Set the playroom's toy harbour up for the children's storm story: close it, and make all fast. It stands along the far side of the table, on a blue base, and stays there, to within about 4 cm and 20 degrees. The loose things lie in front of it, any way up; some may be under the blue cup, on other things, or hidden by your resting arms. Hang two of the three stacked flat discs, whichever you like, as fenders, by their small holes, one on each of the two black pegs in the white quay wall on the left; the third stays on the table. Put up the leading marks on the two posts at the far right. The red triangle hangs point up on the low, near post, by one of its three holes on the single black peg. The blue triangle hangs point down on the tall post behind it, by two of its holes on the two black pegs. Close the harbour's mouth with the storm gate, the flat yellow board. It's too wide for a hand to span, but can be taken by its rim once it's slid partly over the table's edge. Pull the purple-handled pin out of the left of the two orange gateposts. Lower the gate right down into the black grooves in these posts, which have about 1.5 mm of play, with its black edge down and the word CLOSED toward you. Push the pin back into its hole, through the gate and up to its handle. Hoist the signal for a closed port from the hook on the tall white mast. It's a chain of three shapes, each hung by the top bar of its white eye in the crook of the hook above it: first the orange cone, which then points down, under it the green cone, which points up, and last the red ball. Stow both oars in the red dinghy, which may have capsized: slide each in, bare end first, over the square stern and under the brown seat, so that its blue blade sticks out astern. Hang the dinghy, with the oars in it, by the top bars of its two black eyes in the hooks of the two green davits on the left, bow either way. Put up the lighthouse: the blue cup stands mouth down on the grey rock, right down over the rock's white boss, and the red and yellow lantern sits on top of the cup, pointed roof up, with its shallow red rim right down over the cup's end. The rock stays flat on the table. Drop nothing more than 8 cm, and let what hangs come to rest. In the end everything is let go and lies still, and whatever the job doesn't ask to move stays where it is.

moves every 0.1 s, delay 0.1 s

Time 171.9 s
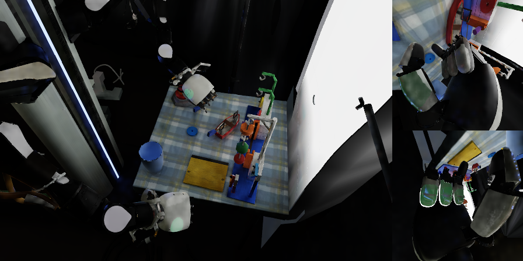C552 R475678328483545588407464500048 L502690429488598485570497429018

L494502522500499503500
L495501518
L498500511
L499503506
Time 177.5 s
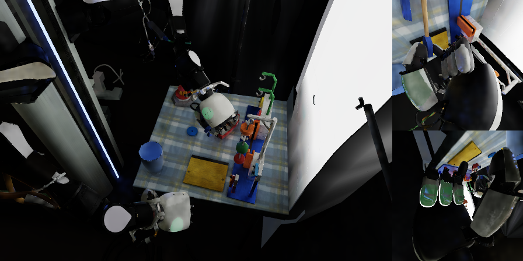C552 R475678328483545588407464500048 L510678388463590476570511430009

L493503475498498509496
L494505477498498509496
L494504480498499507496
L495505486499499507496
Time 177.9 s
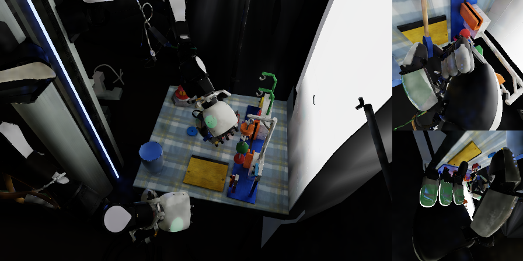C552 R475678328483545588407464500048 L508679379453584472571517431009

L495506491499498507496
L496506495499498506496
L500505500499499503496
L503503503
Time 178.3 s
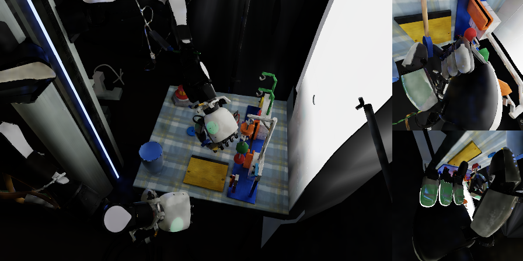C552 R475678328483545588407464500048 L507681376447580471570522432009

L505503506
L505503507
L506503507
L504501505
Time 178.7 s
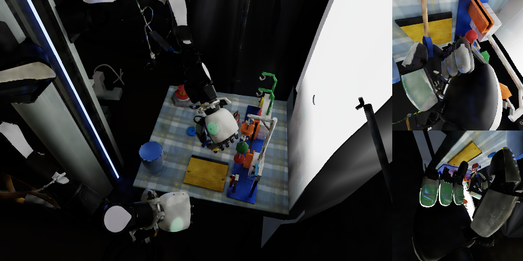C552 R475678328483545588407464500048 L507683377447580471570522432009

L502500503
L501499502
L501499501
hold
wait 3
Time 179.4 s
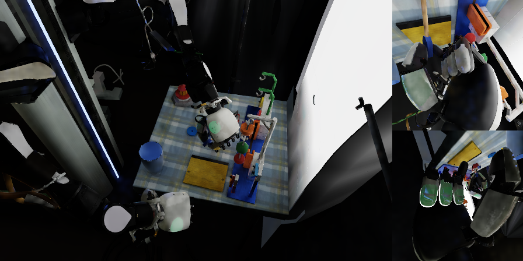C552 R475678328483545588407464500048 L508683378447580471570522432009

hold
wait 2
L502504506498501501496
L505509511496502502496
L507511514496502502496
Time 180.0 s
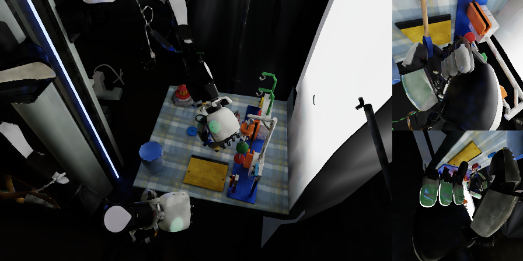C552 R475678328483545588407464500048 L508683378446579470569520430009

L509512516
L510509513
L510508512
L509508510501500499496
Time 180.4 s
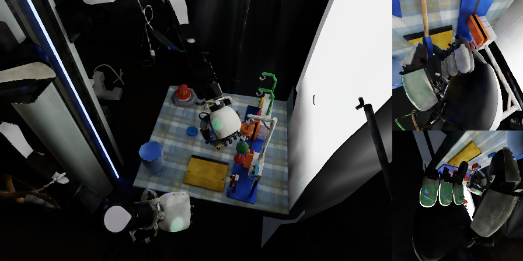C552 R475678328483545588407464500048 L511688384445577469567520429009

L509510510503500497496
L509509511504500497496
L508508511504500497496
L508505510503499498496
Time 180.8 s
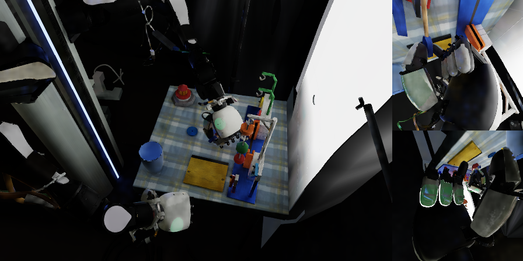C552 R475678328483545588407464500048 L514691388447580472568520429009

L508504510
L507503508501500499496
L505502506
L504502505
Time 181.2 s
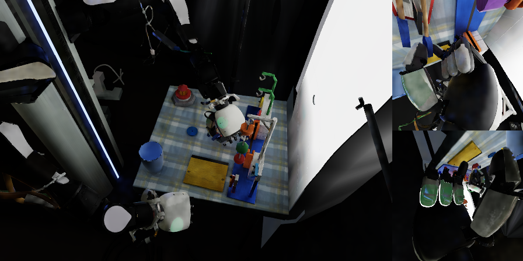C552 R475678328483545588407464500048 L517692391449582474568521430009

L504502505501500499496
L505502506
L505502507
L504502505
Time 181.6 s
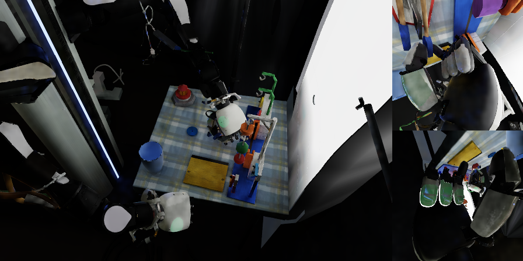C552 R475678328483545588407464500048 L518692392449582475568520430009

L502501503
hold
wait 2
L500501501501500500514
L500501501501500500513
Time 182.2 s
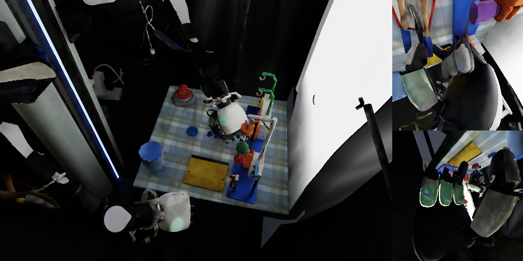C552 R475678328483545588407464500048 L519693393449582475568521430009

L500500500500500500509
L500500500500500500505
L500500500500500500505
hold
